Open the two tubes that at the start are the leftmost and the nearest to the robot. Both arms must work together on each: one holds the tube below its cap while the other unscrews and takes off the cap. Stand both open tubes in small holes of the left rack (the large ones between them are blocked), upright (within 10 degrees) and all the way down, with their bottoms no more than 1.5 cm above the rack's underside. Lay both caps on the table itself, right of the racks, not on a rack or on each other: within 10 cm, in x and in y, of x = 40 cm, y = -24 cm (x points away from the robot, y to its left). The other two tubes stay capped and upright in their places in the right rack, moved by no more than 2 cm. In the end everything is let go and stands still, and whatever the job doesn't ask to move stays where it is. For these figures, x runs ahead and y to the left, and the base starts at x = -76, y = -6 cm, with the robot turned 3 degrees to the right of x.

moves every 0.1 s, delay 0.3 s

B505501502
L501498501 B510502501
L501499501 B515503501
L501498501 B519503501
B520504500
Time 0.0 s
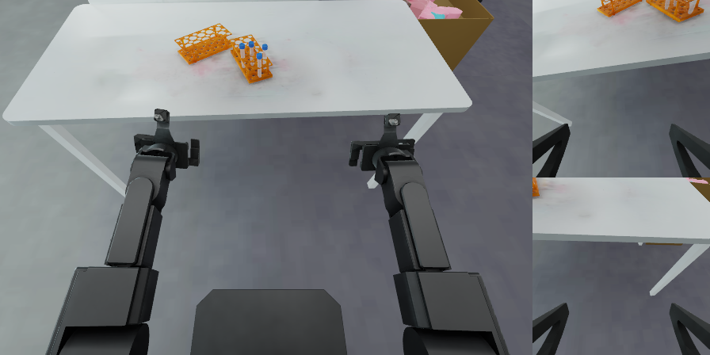C561 R573629349509552585599489497099e578608232 L440629350493553584599514500099e432607234

L501499501 B520504500
B520504500
B520504500
B520504500
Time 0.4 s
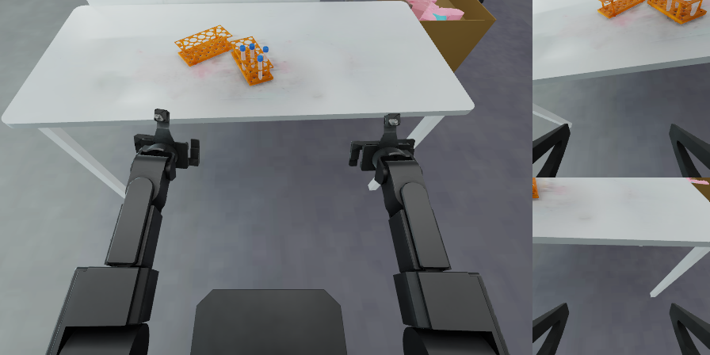C560 R572631351509552585599489496099e576610232 L439631353494553584599514499099e431610235

B521505500
B521505500
B521505500
B521505500
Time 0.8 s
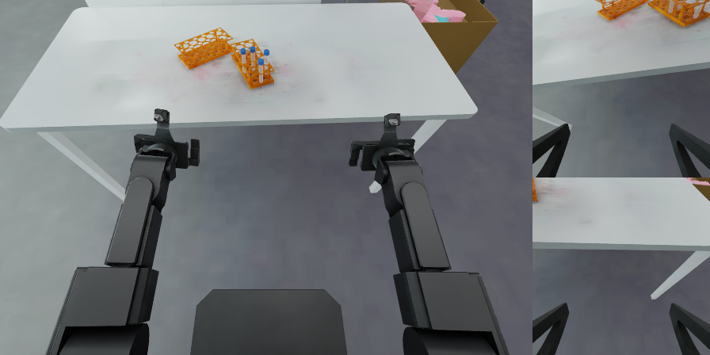C560 R572626350509552585599489497099e577605232 L439626351493553584599514500099e432604234

B520504500
B520504500
B520504500
B520504500
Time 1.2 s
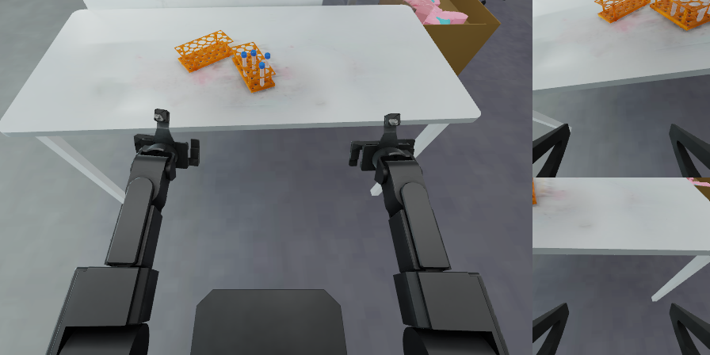C560 R569630352508551585599489498099e575608234 L436630352492553584599514501099e430608234

B520504500
B520505500
B520505500
B521505500
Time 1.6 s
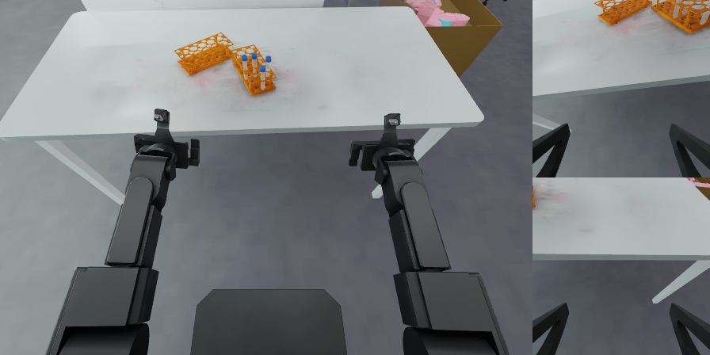C560 R576628351509551585599489496099e580606233 L443627353493553584599514499099e435606235

B521504500
B521504500
B521504500
B520504500
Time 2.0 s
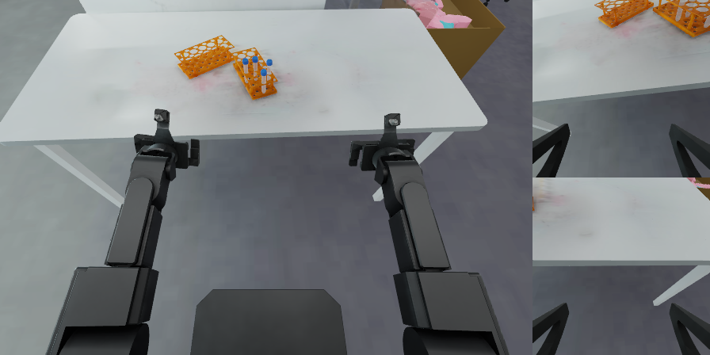C561 R573629348508551585599489497099e578607229 L440629348493553584599514500099e433607231

B520505500
B520505500
B520505500
B520504500
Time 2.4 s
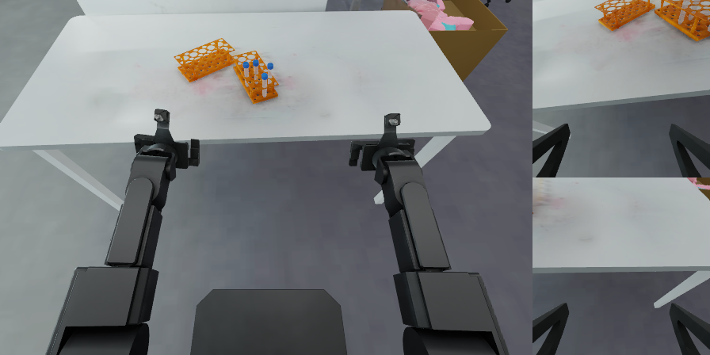C560 R573627350508551585599489497099e578606232 L440627350492553584599514500099e433606233

B520504500
B520504500
B520504500
B521504500
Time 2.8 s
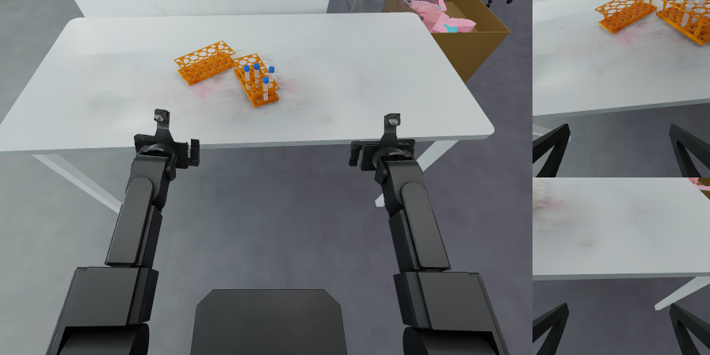C561 R575630351508551585599489498099e581609233 L442630350492553584599514501099e435609233

B521505500
B521505500
B521505500
B520504500
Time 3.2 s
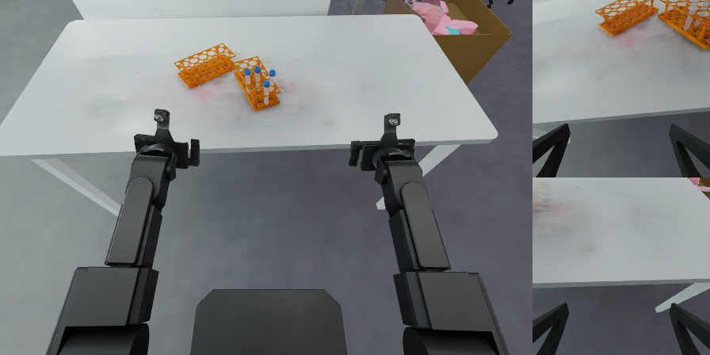C561 R572627349508551585599489497099e577606231 L439627349493553584599514500099e431605232

B520504500
B520504500
B520504500
B520505500
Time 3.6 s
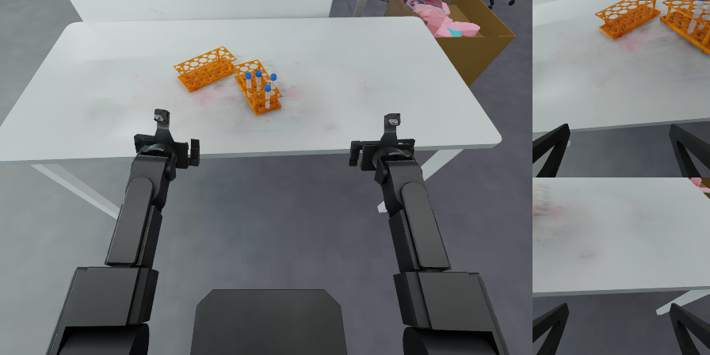C561 R574628349509551585599489496099e578607231 L441628351493553584599514499099e433606233

B520505500
B520505500
B521504500
B521504500
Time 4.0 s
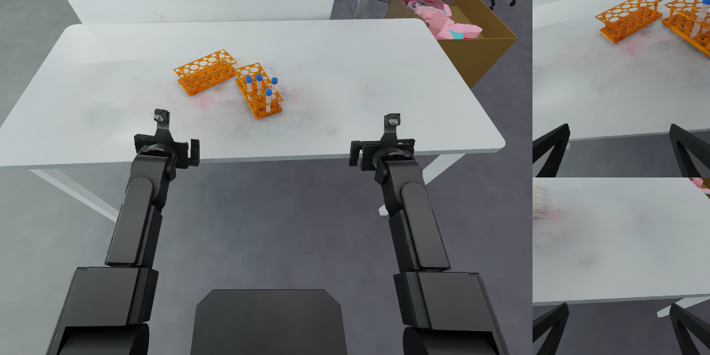C560 R578624350509551585599489496099e582603231 L445624351493553584599514499099e437602234

B521504500
B521504500
B520504500
B520505500
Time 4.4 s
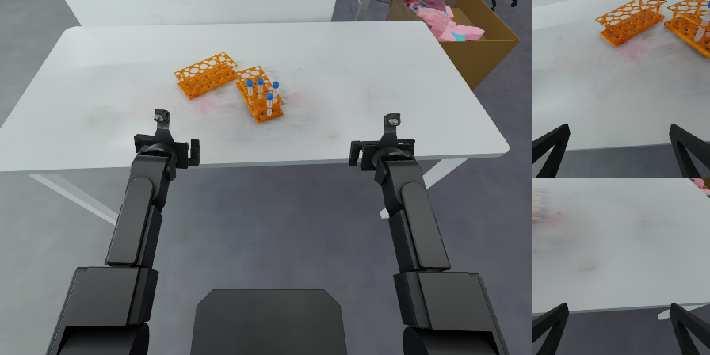C561 R573628350509551585599489496099e577606232 L440628352494553584599514499099e432606234

B520505500
B520505500
B520504500
B520504500
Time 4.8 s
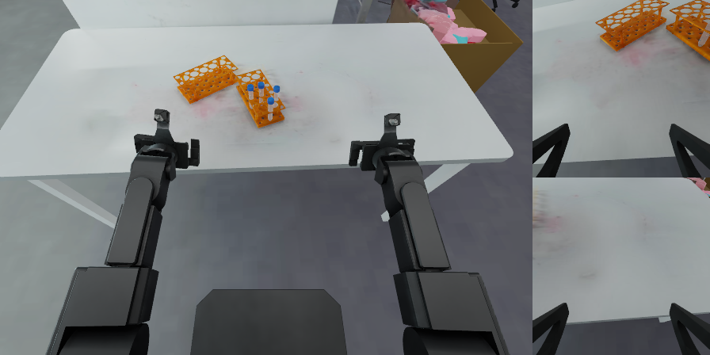C561 R575629351509551585599489497099e580608233 L442629351493553584599514500099e435607234

B520504500
B521504500
B521505500
B521505500
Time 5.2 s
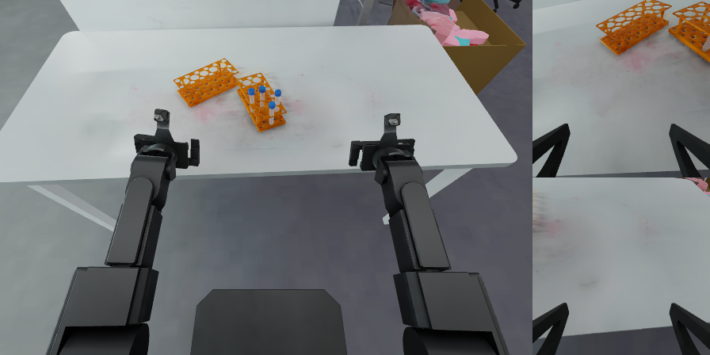C561 R572623346509551585599489497099e577602228 L439623347493553584599514500099e432602230

B521505500
B520504500
B520504500
B520504500
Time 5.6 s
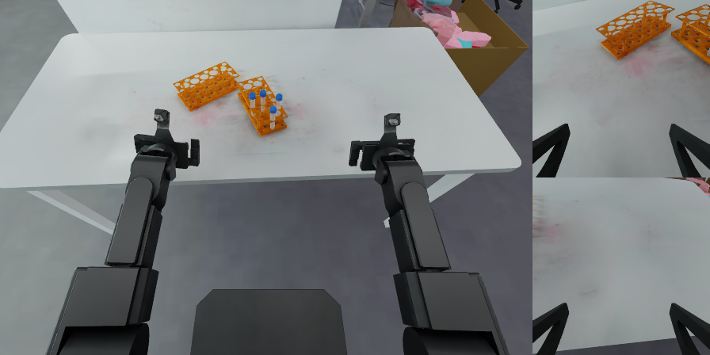C560 R576630356508551585599489497099e582609238 L443630356492553584599514500099e437608239

B520504500
B520504500
B520505500
B520505500
